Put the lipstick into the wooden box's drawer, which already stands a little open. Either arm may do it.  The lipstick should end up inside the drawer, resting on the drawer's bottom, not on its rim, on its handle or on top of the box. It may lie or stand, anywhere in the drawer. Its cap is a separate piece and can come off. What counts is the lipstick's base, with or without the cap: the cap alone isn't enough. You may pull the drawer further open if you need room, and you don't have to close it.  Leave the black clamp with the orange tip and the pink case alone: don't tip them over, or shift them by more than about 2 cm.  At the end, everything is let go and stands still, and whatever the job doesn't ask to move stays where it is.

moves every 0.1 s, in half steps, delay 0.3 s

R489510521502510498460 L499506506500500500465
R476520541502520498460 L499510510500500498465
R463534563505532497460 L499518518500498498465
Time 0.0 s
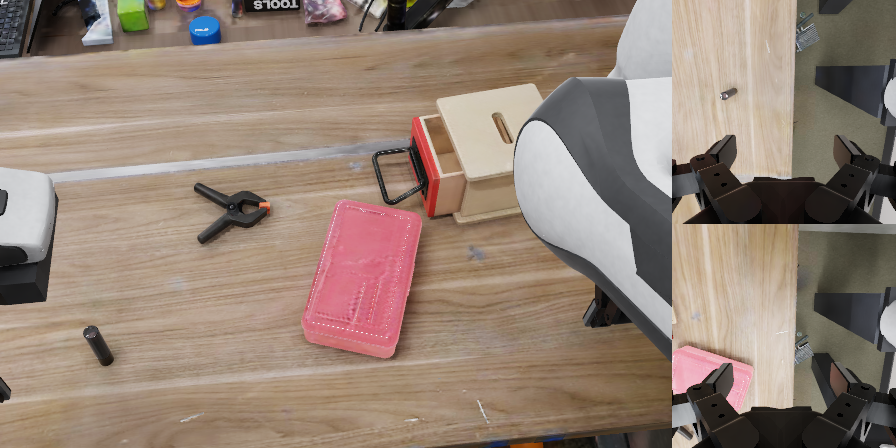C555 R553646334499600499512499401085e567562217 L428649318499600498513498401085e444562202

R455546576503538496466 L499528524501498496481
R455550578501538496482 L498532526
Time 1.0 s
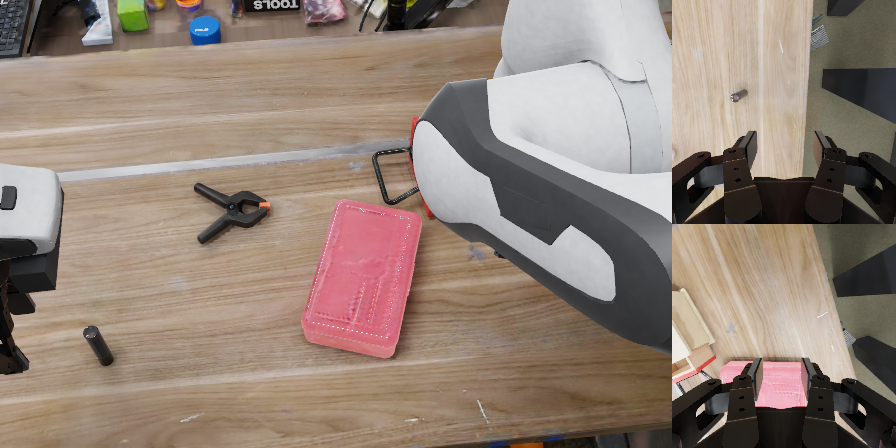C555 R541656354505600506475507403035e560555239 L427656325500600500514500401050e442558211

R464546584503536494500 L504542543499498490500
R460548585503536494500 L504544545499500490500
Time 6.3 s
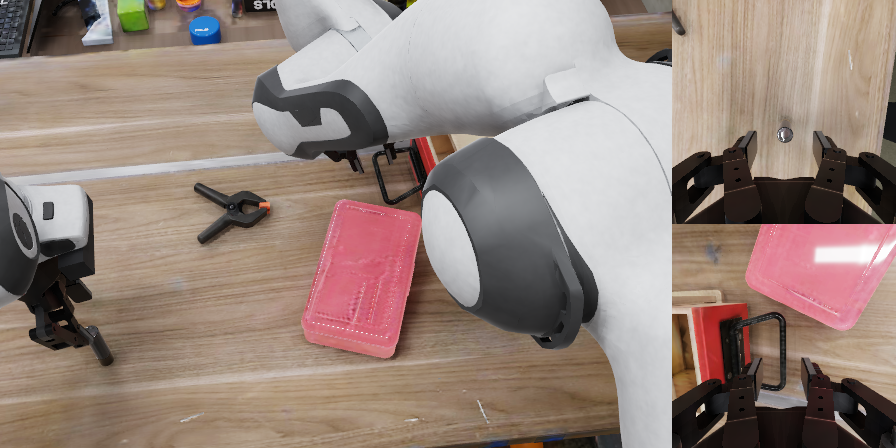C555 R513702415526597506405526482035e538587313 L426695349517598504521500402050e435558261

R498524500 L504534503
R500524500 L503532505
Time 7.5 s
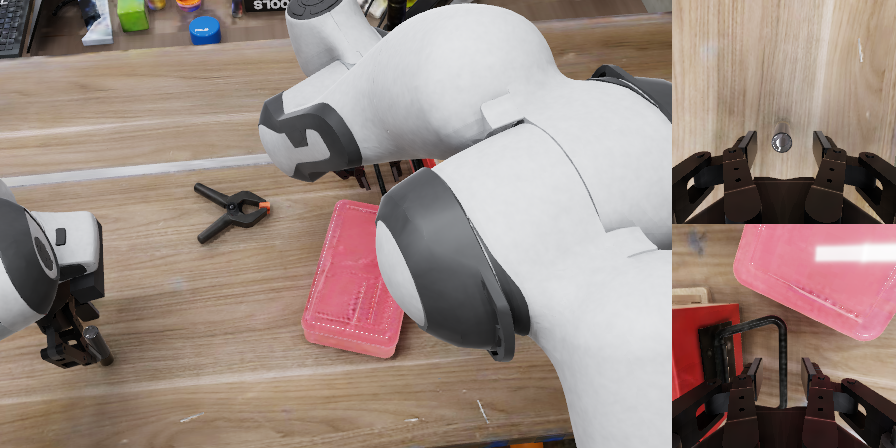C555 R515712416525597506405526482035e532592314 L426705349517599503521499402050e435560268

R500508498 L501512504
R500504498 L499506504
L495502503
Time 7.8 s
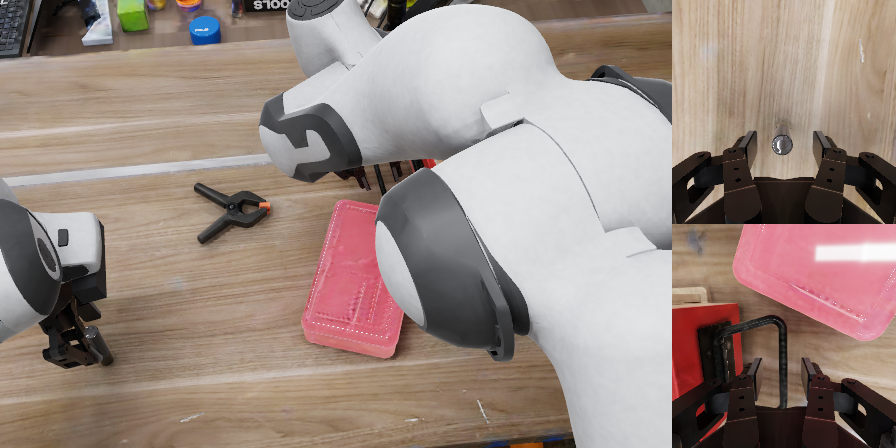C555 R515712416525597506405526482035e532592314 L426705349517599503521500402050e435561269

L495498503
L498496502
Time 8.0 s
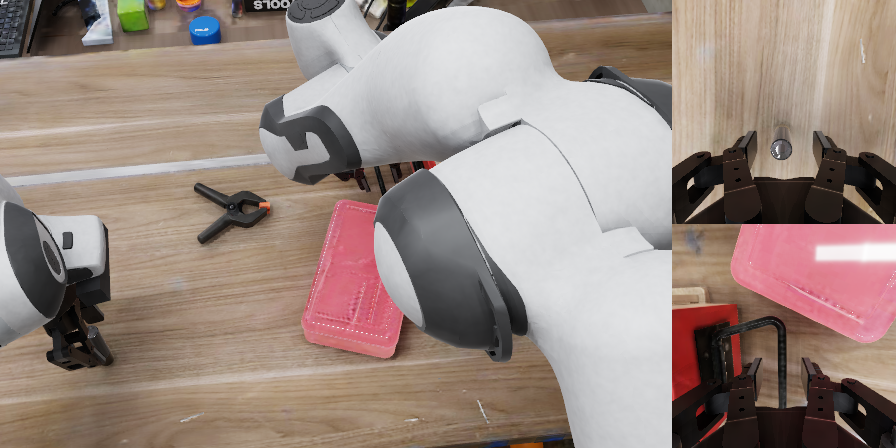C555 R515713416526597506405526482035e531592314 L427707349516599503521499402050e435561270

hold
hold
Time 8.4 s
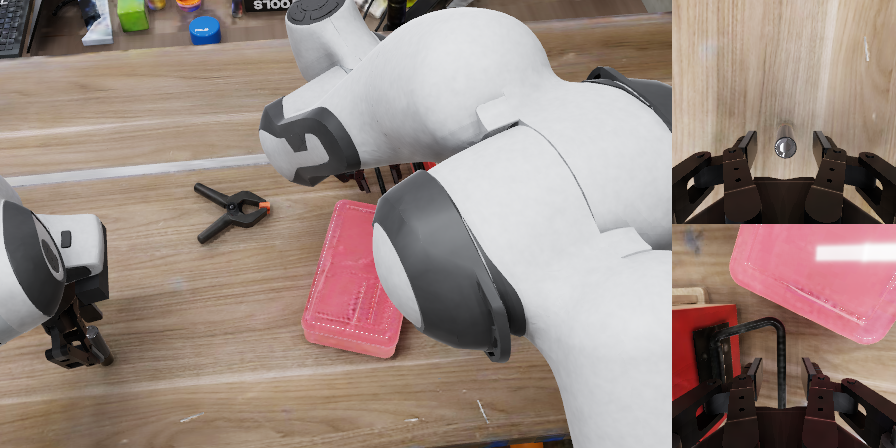C555 R515713416526596506405526482035e531593314 L426707350516599503521500402050e435561270

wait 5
R500498500500502500465 L500498498500500498460
R500498500500502500465 L500498498500500498460
R500498500500502500466 L500498498500500498460
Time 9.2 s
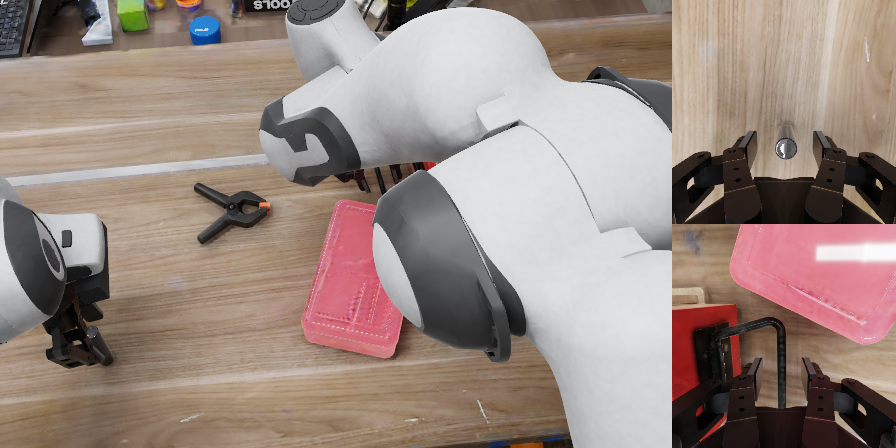C555 R515713416526596506405526482035e531593314 L426707350516599503521500402050e435561270

R500498500500502500481 L501498496500500498466
R500498500498502500493 L501498496500500500482
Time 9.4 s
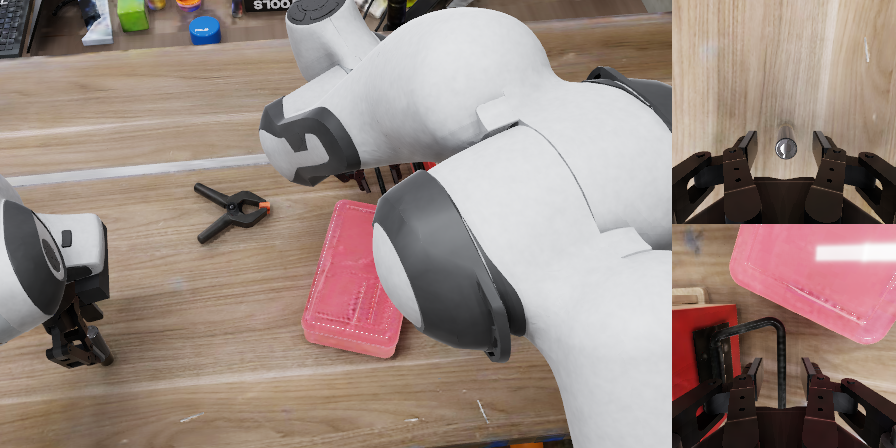C555 R515713416526597506405526482026e531593314 L426707350517599503521500402042e435561270

R500498500498502500492 L503498496500500500483
R500498500498502500492 L502498498500500500483
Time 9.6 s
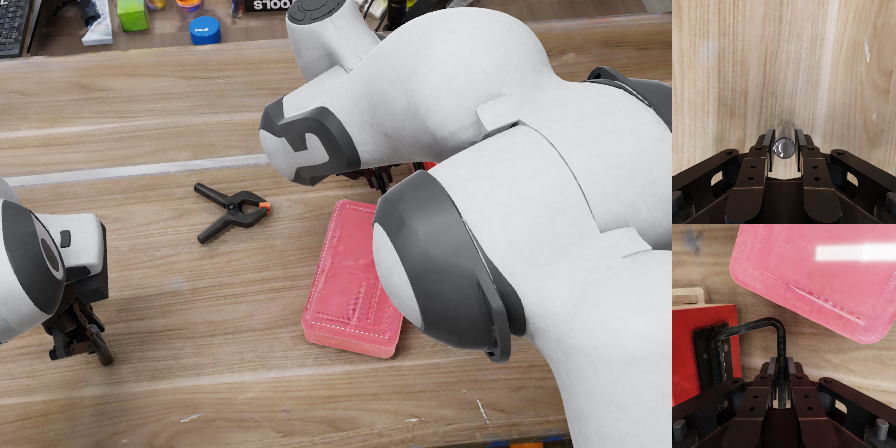C555 R515713416525597506405526482008e531593314 L426707350517599503521500402018e434561270

hold
hold
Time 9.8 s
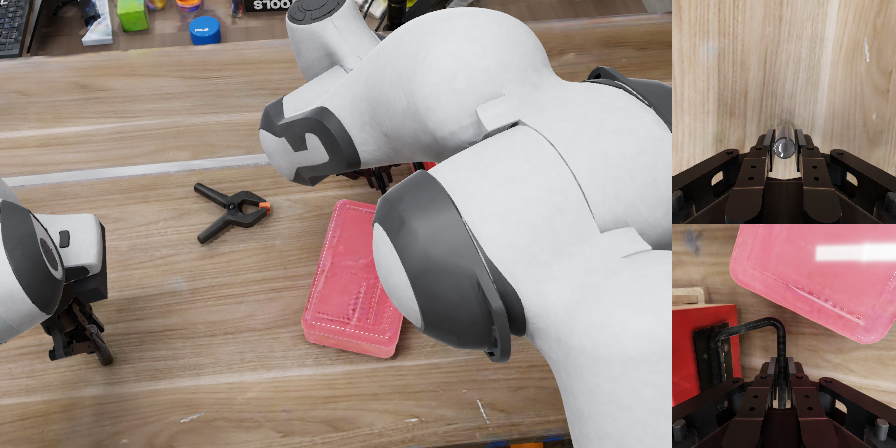C555 R515713415525597506405526482008e531593314 L426707350517598503521500402018e434561270

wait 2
R494498499 L500474498
R488500498 L500452498
R482500497 L498426498
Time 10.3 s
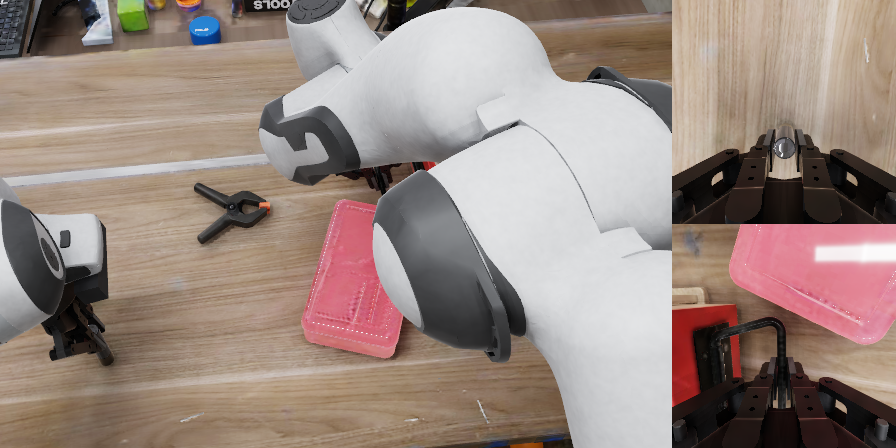C555 R515713415525597505405526482008e531593314 L426707350517598503521500402018e434561270

R476502497 L496414497
R474502496e473506490 L490416497
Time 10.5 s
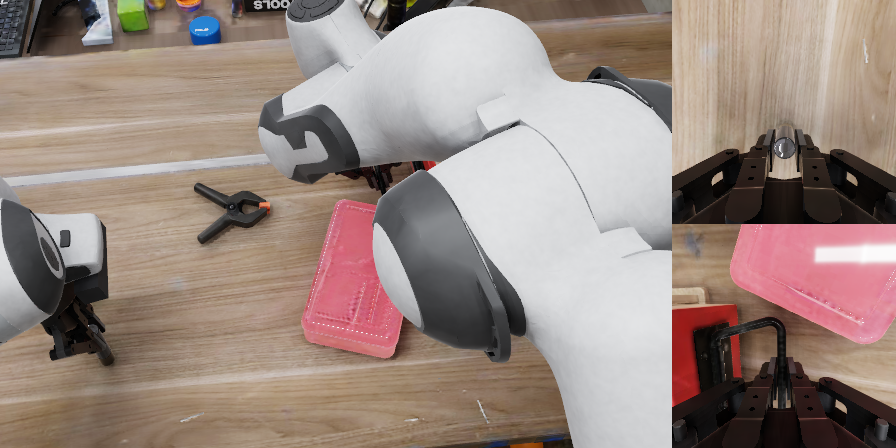C555 R515713415526597505405526482008e531593314 L426706350518598503521499402018e435561270

R474502498e471508490 L489430494
R480504499 L487448492497498506490
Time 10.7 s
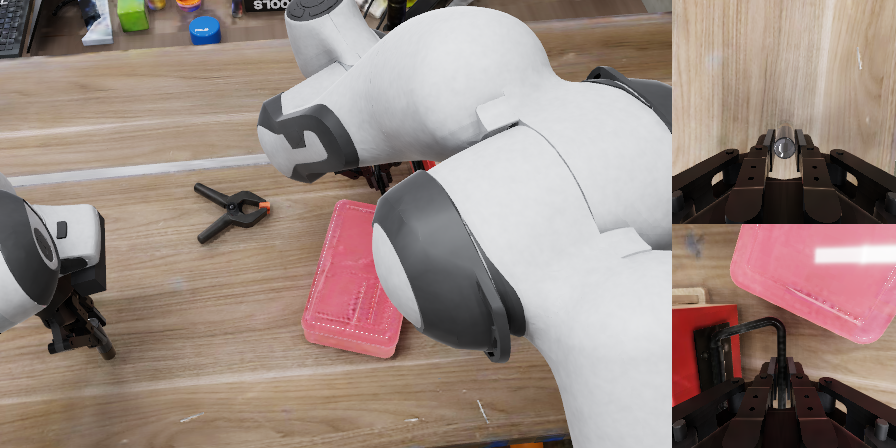C555 R515712415526597505405526482008e531593314 L427701350519598504520500402018e435560266

R483504504 L487464492497498506490
R487506504 L487474492497498506490
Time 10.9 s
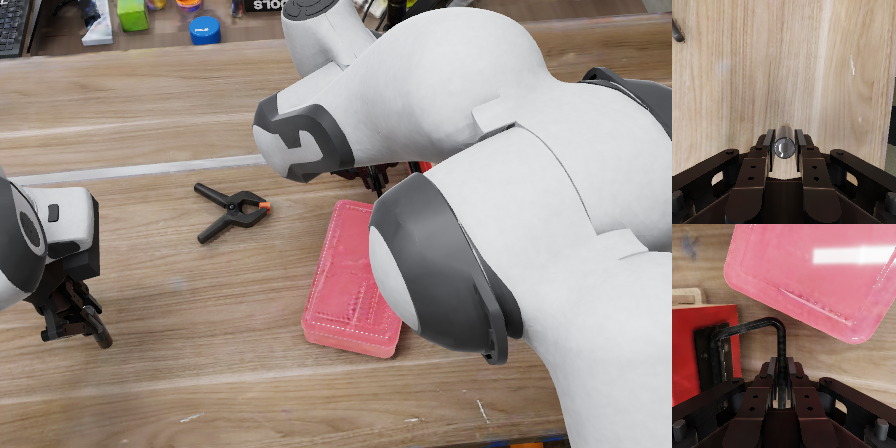C555 R513712414525597504405525483008e530593313 L428695351520598504520500402018e435558261

R491504507 L487480494497498508490
R491504507e477510493 L487482494497496508490
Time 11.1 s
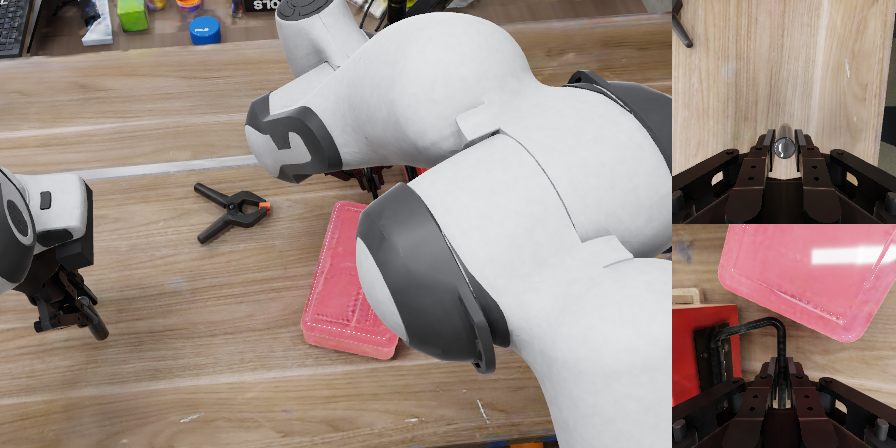C555 R512712414525597504405525483008e528593313 L428690350520598505520500402017e435557257

R491504507e473512492 L487480494497496508490
R489504507 L489480494497496506490
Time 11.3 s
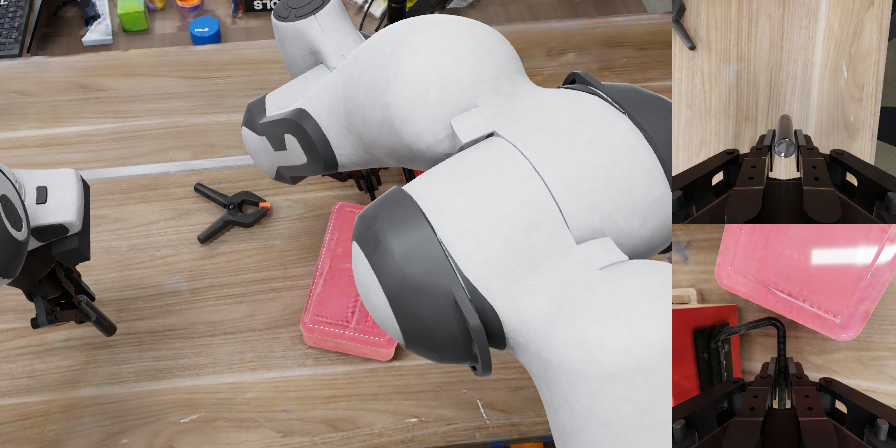C555 R511712414525597504405525483008e528593312 L428688350520598505520501402017e435556256

R489506505 L486478496497498506490
R491506507 L486484496497498506490
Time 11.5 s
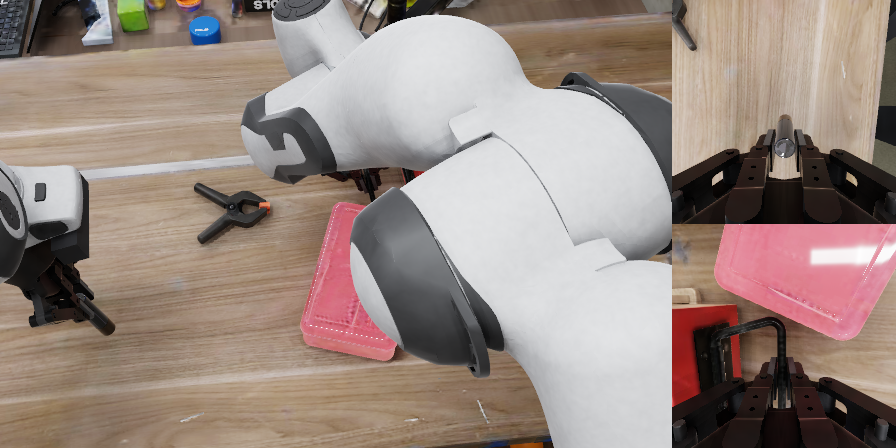C555 R511712414525597504405525484008e527593312 L428687350520598504520500402017e436556255

R495504507 L484490498497498508490
R497504508 L486494498497498508490
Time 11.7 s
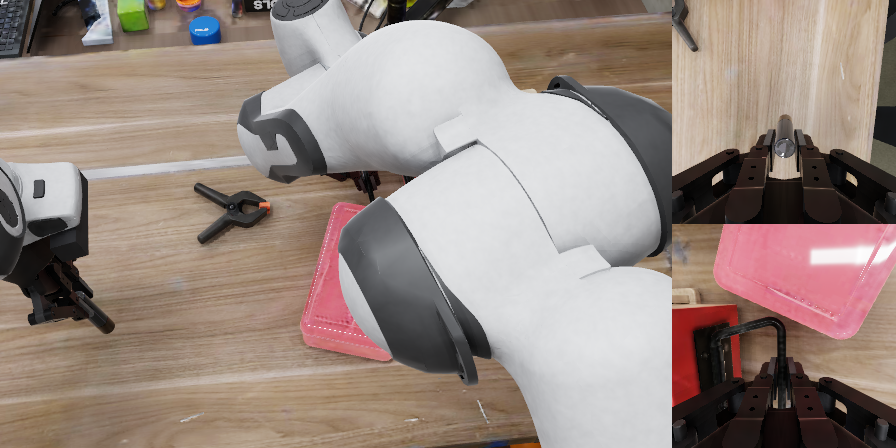C555 R510712414525597504405525484008e526593311 L428686350520598504520500402017e436556253

R497504508 L486498498497496508490
R497504508 L486500498497496506490
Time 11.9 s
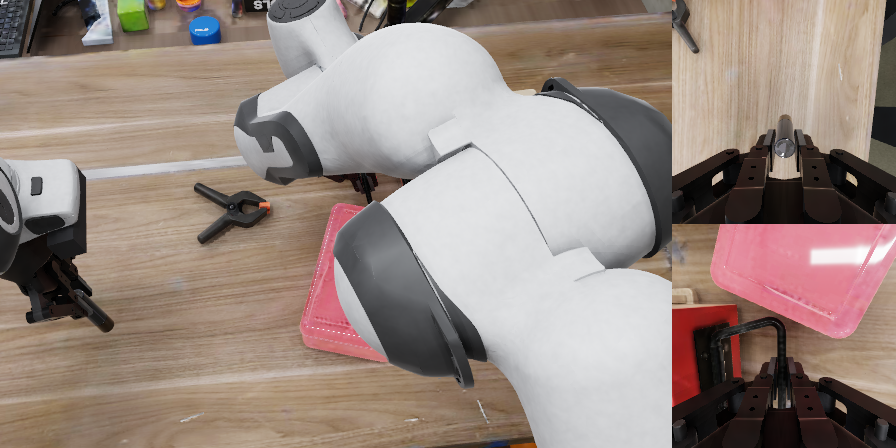C555 R510712413525597504405525484008e525594311 L428685350520598505520500402017e436556252

R497504508 L486500498497496506490
R497502508 L488498498
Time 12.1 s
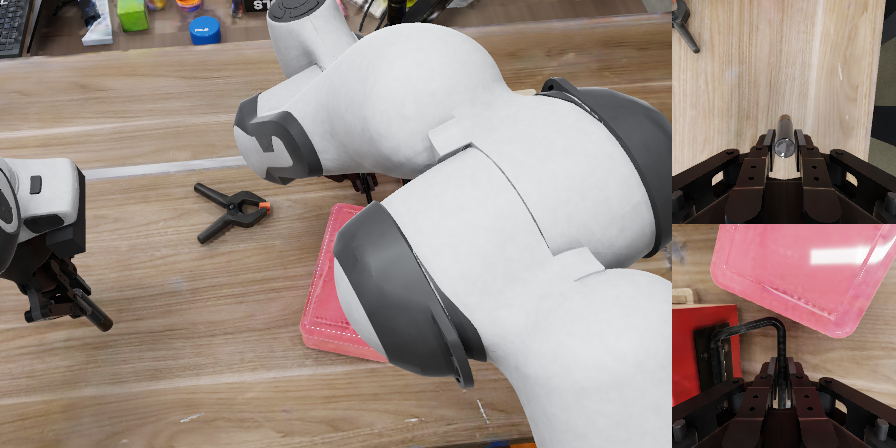C555 R510712413525597504405525484008e525594311 L428684350520598505520501402017e436556252

R499502508 L494498501
R499500506
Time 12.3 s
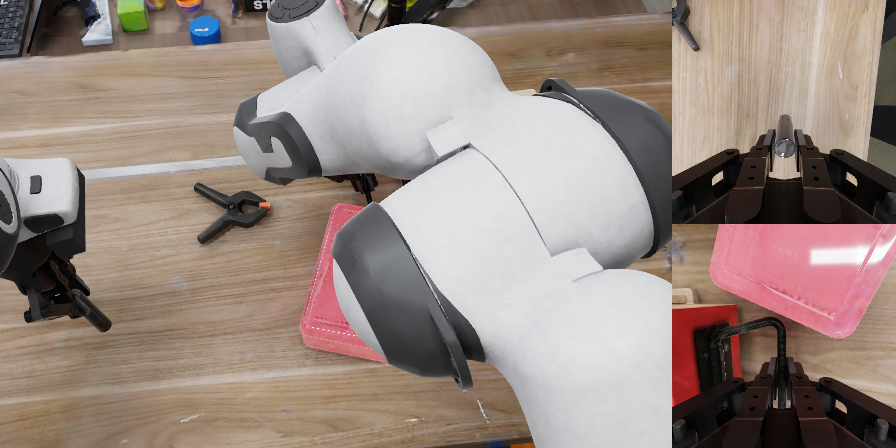C555 R510712413525597504405526484008e525594311 L427684350519598504520500402017e436556252

R501498504 L504498503
R501498504 L504498503
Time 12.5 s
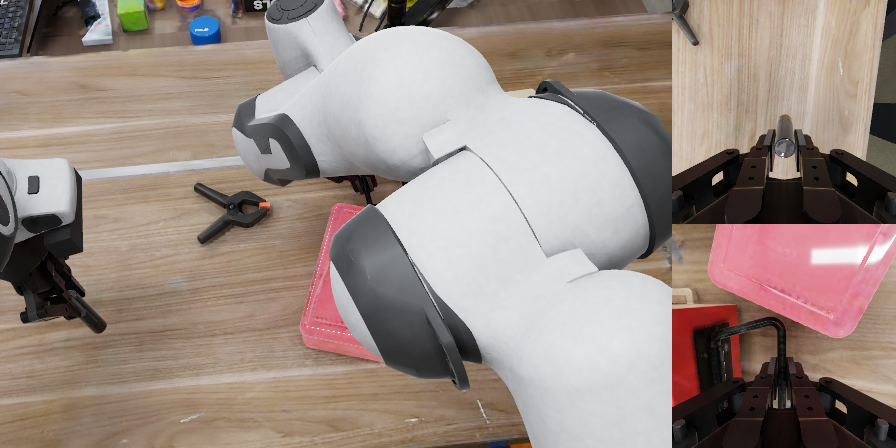C555 R509713414526597504405526483008e524594311 L426684349518598504521500402017e436556252

L504500503
hold
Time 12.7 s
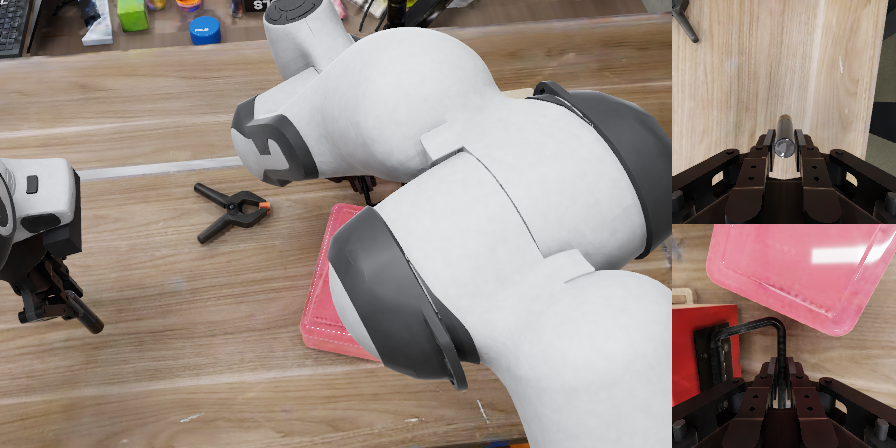C555 R509713414526597504405526483008e524595311 L426684349517598504522500402017e436556252

hold
hold
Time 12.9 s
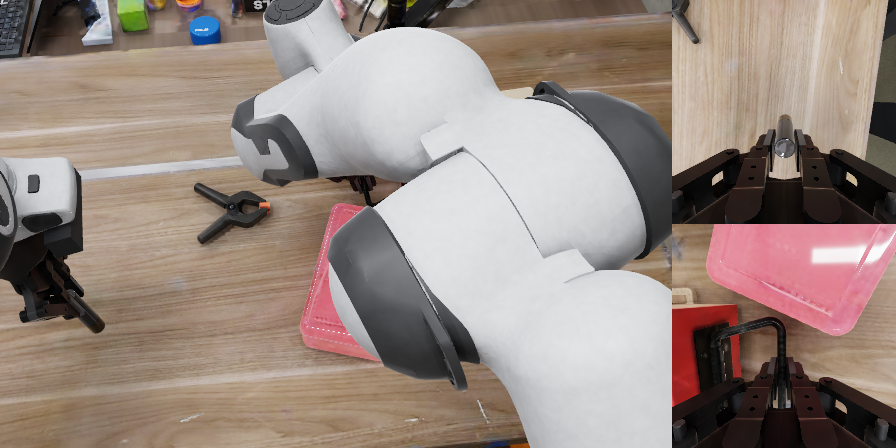C555 R509713414526597504405526483008e524595311 L426684349517598504521500402017e436555252

hold
hold
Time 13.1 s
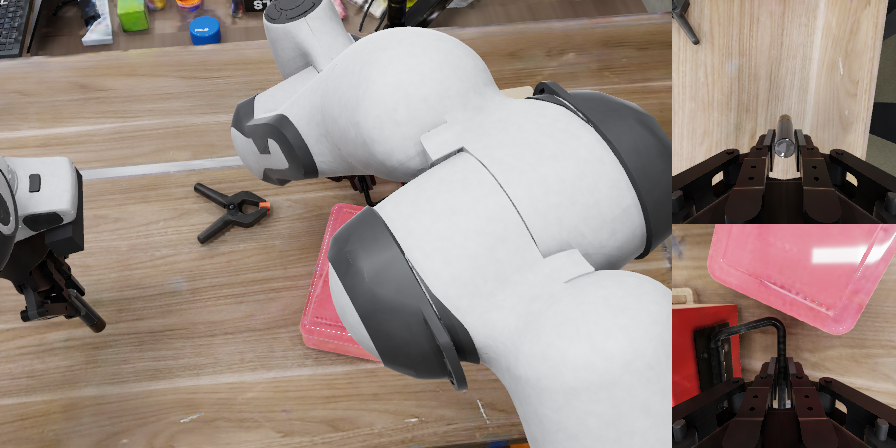C555 R509713414526597505405526482008e524595311 L426684349517598504521500402017e436555252

R502500500502500500524
R502500500502500500524
R502500500502500500524
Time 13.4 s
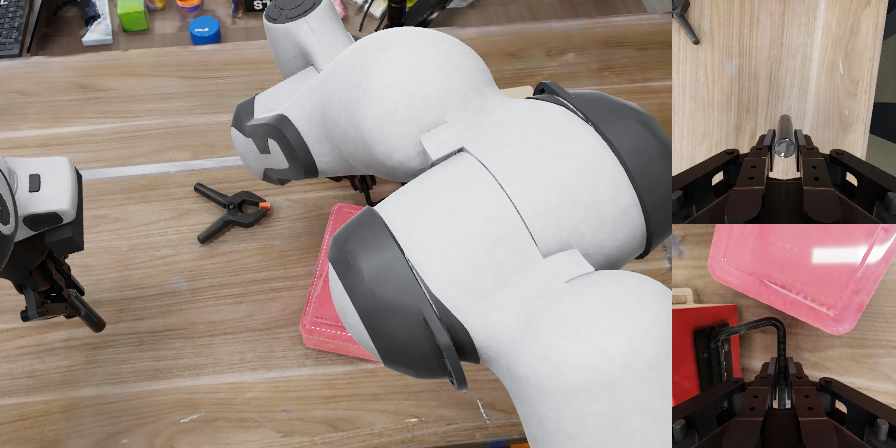C555 R509713414526597505405526482008e524595311 L426684349517598504521500402017e436555252

R503502496500500500514
R501504490
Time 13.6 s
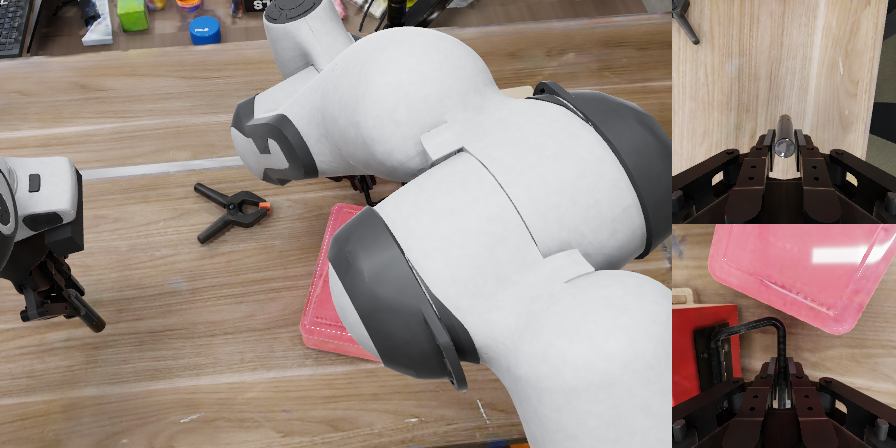C555 R509713415526597505405526482013e524595311 L426684349517598504521500402017e436555252

R499506490
R499506490
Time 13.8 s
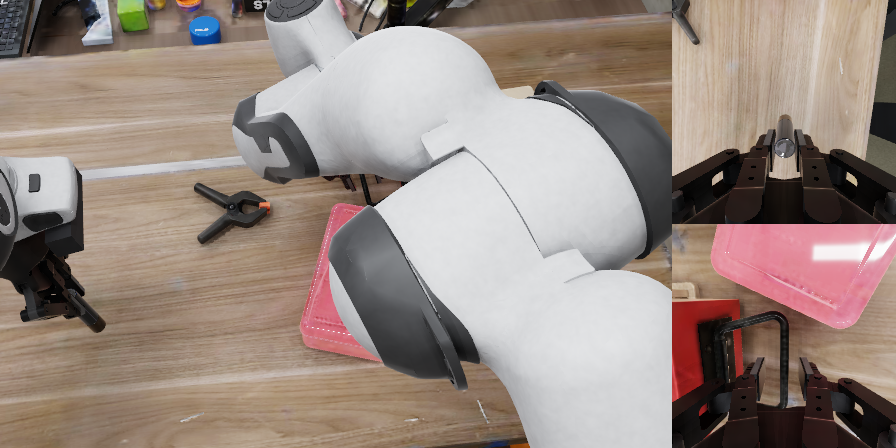C555 R509712415525597506405526482031e524595311 L426684349517598504521500402017e436555252

R499506490
R499506490
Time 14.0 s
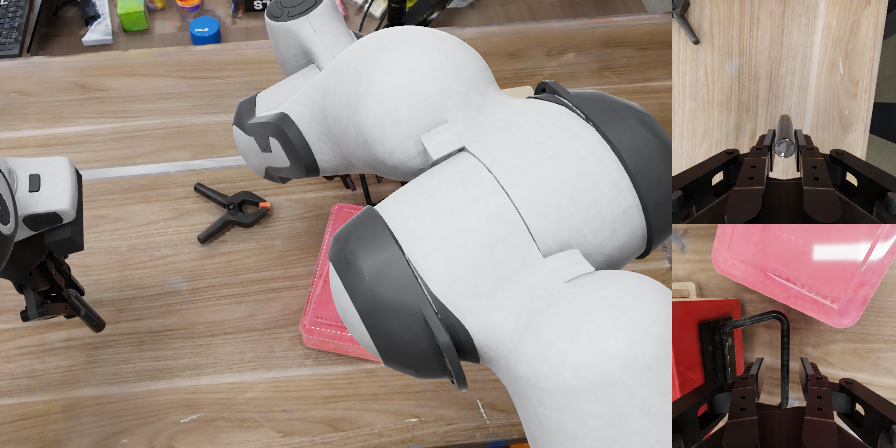C555 R509712415525597506405526482032e524595311 L426684349517598504521500402017e436555252

R501504492
R501502494
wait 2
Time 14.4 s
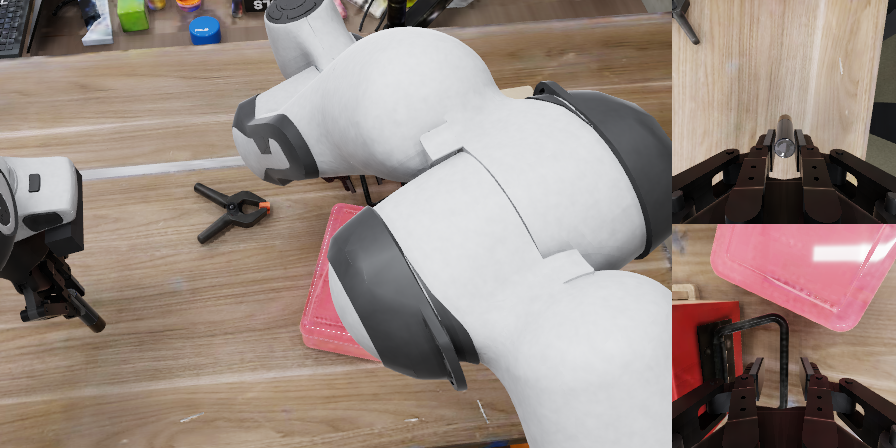C555 R510713415526596505405526481032e524595311 L426684349517598504521500402017e436555252

hold
R492468499
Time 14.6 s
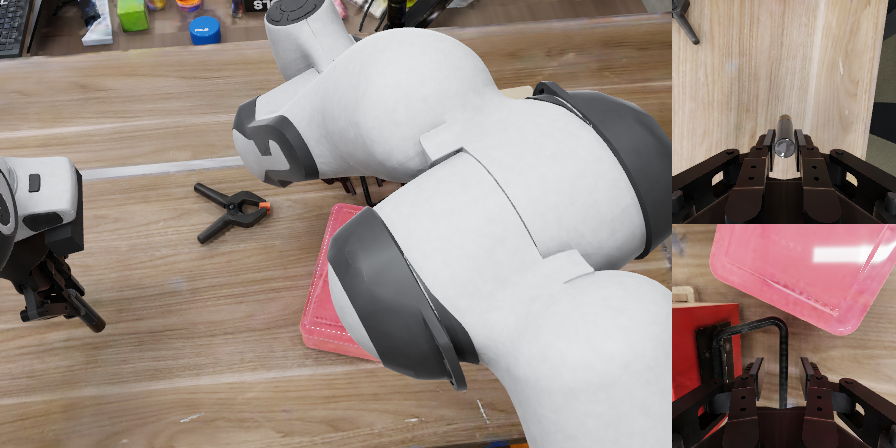C555 R510713414526596505405526481032e524595311 L426684349517598504521500402017e436555252

R484438498
R484440498
R483422492 L520496515
R483412490498500502500 L542492528
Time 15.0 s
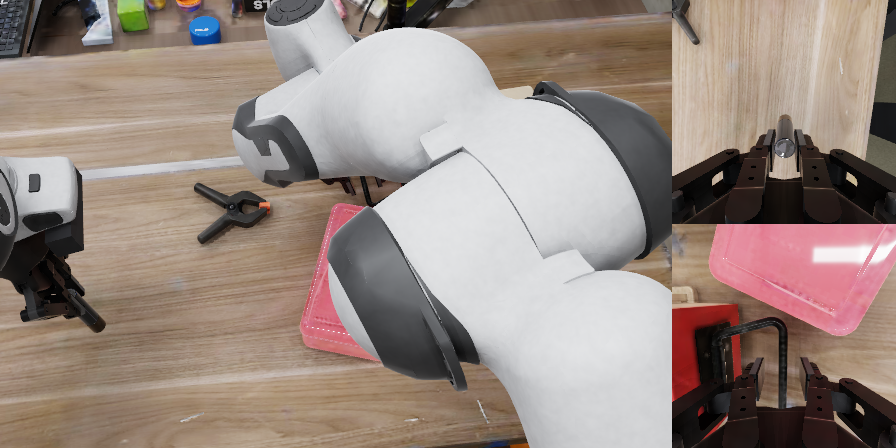C555 R509712414525597505405526481032e524594311 L426684349517598504521500402017e436555252

R484404488 L561488541
R501402482496498501500e510450461 L577486553
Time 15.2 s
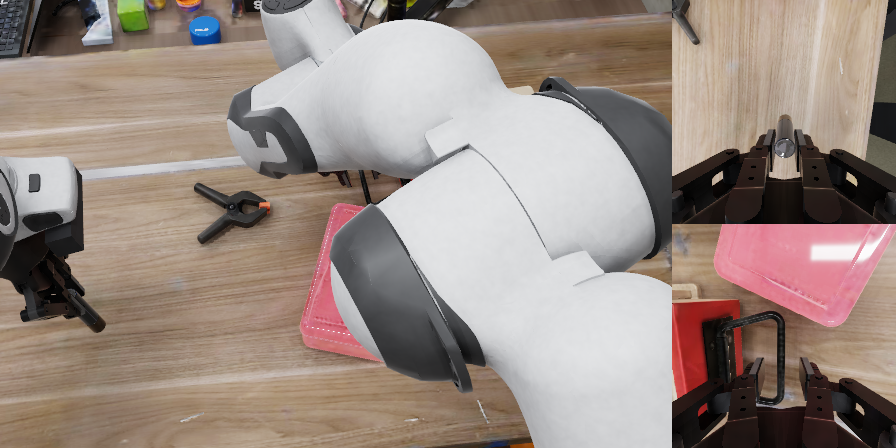C555 R507708415524597506405525481032e525592310 L426684350517598504521500402017e436556252

R518404476495496503500e516444458 L583486558
R532408472495494503500 L582488560
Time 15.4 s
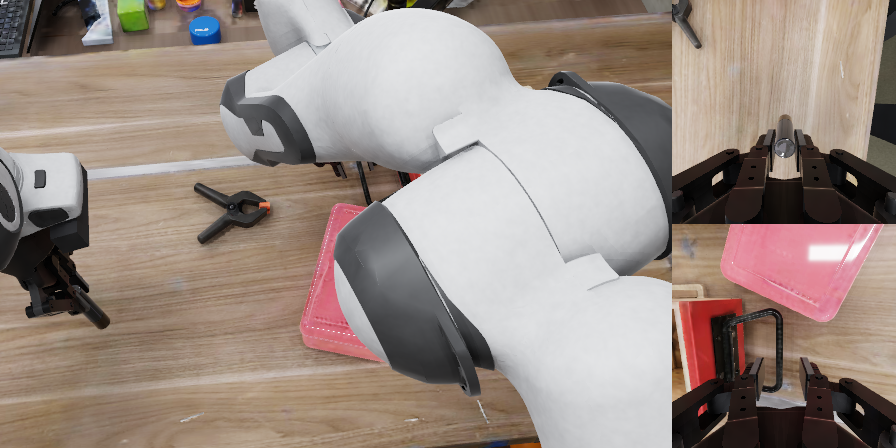C555 R506702414523597506405524481032e525590308 L429683351517598504521500402017e436556252

R530434472495494505500 L558494547
R546450462493494507500 L556494546
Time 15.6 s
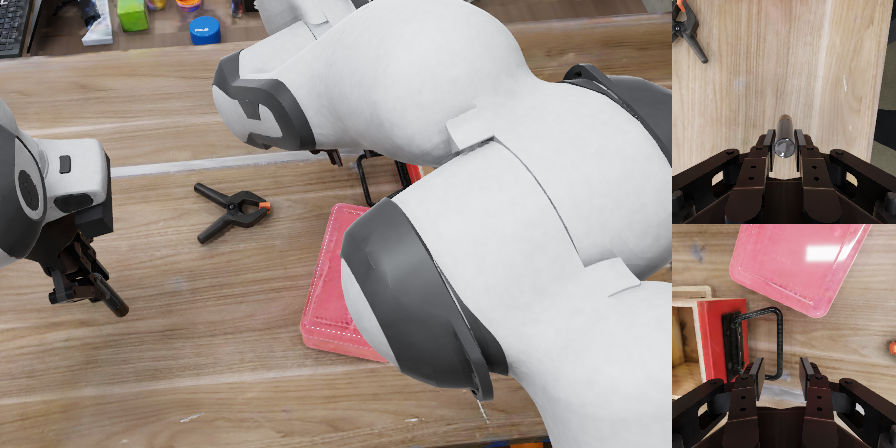C555 R505695414523597506405523481032e526586306 L434681354517598504521500402017e437556253

R559462456493494507500 L558492547
R574466452493494509500 L567488552
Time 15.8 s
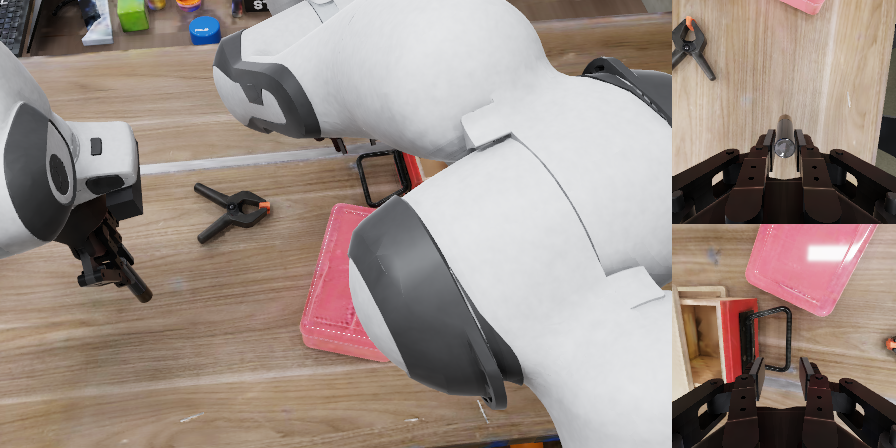C555 R507688414522597507405523480032e528583304 L441680358518598504521500402017e438556255

R560474462495494507500 L554490544
R564472463497494510500 L558490547
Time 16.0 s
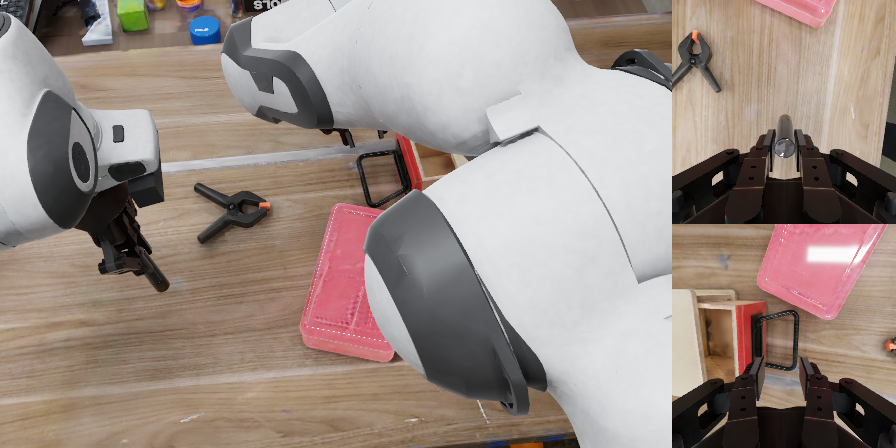C555 R509685412521597507405522479032e530579301 L445680361518598504521500402017e439557258

R568472463496492512500 L560490549
R576470460496492512500 L569490554
